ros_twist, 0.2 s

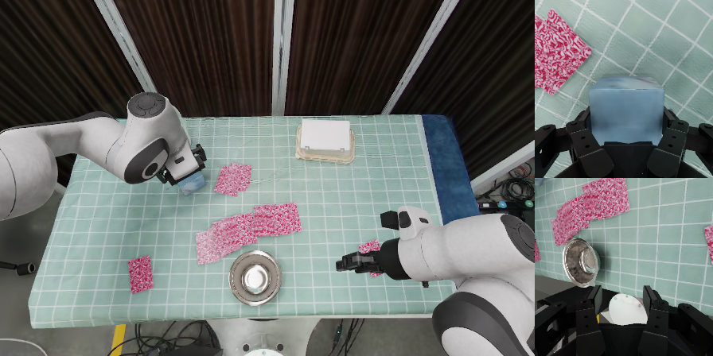R 334 -157 174, -6 50 -86, 9 -86 -51, 47. L 557 283 56, 1 0 -100, -64 77 0, 67. Camera 214 13 892, 39 5 -92, 12 -99 0

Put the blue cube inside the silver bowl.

right_twist: {linear: {x: 0.000, y: 0.000, z: 0.000}, angular: {x: 0.00, y: 0.00, z: 0.00}}
right_gripper: {position: 0.047}
left_twist: {linear: {x: -0.004, y: -0.001, z: 0.007}, angular: {x: 0.00, y: 0.00, z: 0.00}}
left_gripper: {position: 0.042}
